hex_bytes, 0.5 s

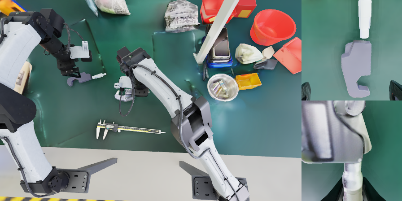R -52 597 241, 1 100 -1, 8 0 100, 18. L -349 535 339, 2 100 3, 29 2 -96, 85. Camera 624, -2 95 31, 100 2 0

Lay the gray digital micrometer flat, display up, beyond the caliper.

7F17EC8B37F9806801FFF8008008008008008001F6
